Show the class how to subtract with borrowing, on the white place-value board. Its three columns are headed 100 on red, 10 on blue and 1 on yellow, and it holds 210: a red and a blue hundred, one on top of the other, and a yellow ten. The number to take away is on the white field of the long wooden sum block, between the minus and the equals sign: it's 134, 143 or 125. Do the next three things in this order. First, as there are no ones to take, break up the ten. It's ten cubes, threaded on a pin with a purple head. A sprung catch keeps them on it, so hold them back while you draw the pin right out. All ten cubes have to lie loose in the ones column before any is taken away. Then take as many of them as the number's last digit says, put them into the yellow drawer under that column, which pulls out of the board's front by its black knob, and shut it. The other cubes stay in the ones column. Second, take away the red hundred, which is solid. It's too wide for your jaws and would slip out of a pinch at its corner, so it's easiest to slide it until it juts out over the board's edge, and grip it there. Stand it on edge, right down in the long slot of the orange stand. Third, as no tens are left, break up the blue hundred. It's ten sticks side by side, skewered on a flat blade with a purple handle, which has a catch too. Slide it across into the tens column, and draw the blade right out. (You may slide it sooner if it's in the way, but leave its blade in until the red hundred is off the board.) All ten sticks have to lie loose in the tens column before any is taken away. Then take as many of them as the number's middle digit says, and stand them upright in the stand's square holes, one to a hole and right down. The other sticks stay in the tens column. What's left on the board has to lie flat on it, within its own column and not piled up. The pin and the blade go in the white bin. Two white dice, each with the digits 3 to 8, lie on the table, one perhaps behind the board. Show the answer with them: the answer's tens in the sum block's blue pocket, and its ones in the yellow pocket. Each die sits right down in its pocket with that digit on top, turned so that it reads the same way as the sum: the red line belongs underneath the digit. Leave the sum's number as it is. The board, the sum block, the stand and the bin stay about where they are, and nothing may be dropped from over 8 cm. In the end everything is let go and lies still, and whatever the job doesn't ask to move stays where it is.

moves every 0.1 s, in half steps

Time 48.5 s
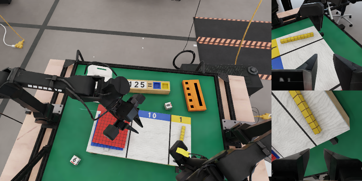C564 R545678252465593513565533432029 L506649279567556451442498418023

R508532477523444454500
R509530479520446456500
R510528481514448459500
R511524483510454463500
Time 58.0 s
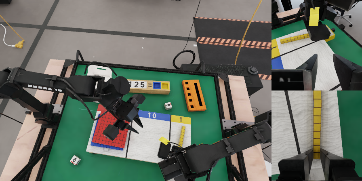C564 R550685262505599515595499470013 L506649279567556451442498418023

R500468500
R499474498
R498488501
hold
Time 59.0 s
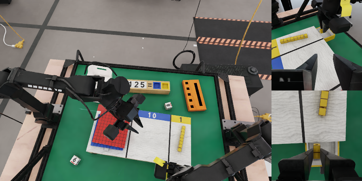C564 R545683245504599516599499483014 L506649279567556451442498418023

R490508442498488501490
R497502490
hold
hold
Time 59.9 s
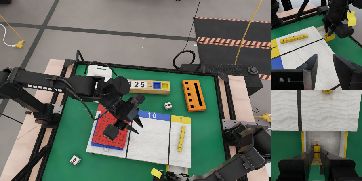C564 R544693240503599515599499486014 L506649279567556451442498418023

R500510500
hold
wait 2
R500500500500500500514
R500498500500500500510
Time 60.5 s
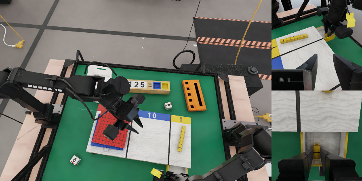C564 R544694240503599515599499486019 L506649279567556451442498418023

R500500500500500500508
hold
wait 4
R502468499
R501434497
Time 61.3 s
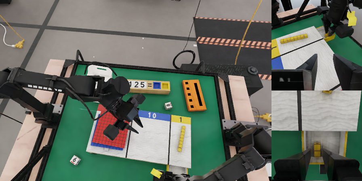C564 R544690240503599516599499486023 L506649279567556451442498418023

R511424533
R520430568
R513462554
R506486520
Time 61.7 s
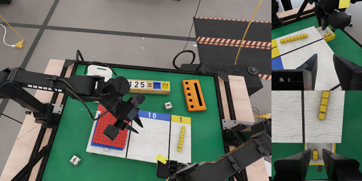C564 R547679249503599516599499486023 L506649279567556451442498418023

hold
hold
R504502525500506500500
R516504582500520500500
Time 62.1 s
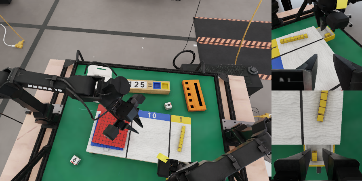C564 R548679253504599516599499483023 L506649279567556451442498418023

R533508623502528499500
R536508606500526500500
R519506549500512500500
R505502509
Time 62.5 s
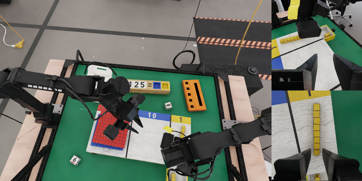C564 R552680269506599515595499469023 L506649279567556451442498418023

hold
hold
hold
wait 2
R498510501
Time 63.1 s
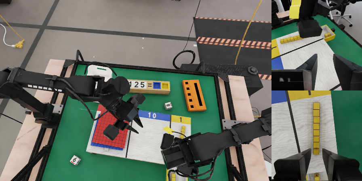C564 R552680269506599515595499470023 L506649279567556451442498418023

R500532500
R501540502
R500524500
R500504500
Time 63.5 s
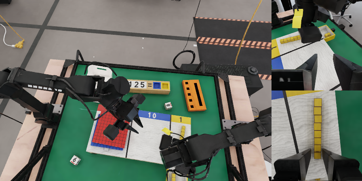C564 R552685269505599515595500470023 L506649279567556451442498418023

hold
hold
hold
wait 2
R500502500500500500477
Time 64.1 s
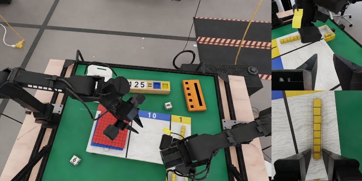C564 R552685269506599515595499470018 L506649279567556451442498418023

R500502500500500500477
R500500500500500500487
R501500502499500498487
R500500500500500500487
hold
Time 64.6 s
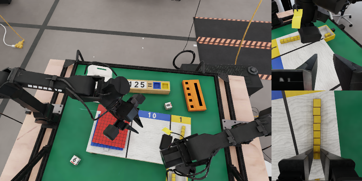C564 R552685269506599515595499470013 L506649279567556451442498418023

hold
hold
hold
R500484500
R500468500
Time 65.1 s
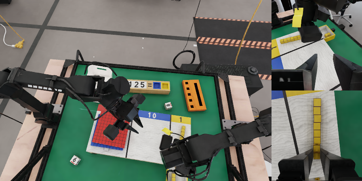C564 R552684268506599515595499470013 L506649279567556451442498418023

R499448464
R497436429
R496456446
R500484482
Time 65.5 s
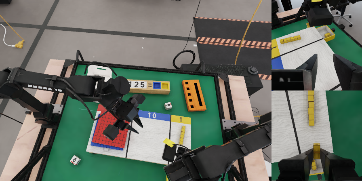C564 R552674259507599515595498469013 L506649279567556451442498418023

hold
hold
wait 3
R497510477500494500490
R489534420498480501490
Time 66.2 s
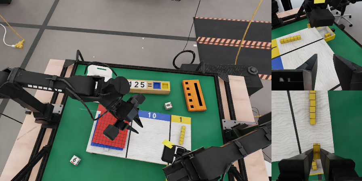C564 R552675259506599516596499471013 L506649279567556451442498418023

R491556376500472500490
R498552390500476500490
R502524444500488500490
R502506490
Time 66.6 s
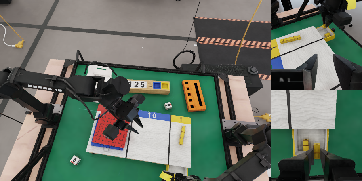C564 R551684239503599516599499486013 L506649279567556451442498418023

R498498501
hold
hold
hold
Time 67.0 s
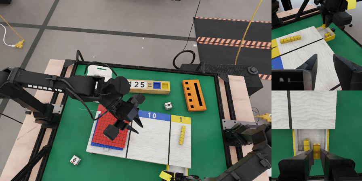C564 R551684239503599516599499485013 L506649279567556451442498418023

hold
R497520499
R499556498
R501566502
R500540500
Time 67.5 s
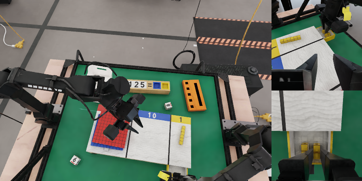C564 R550692239503599516599499485013 L506649279567556451442498418023

R500510500
hold
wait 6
R501502502500500500514
R500500500500500500510
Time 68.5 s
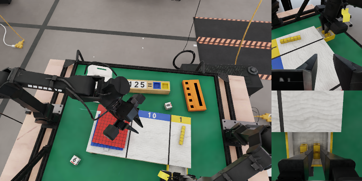C564 R551693240504599516599499485018 L506649279567556451442498418023

R500500500500500500508
hold
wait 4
R499468498
R503436496
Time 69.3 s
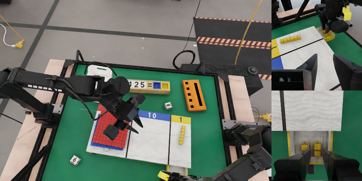C564 R551690239503599516599499486023 L506649279567556451442498418023

R503424532
R508428570
R502460555
R501486520
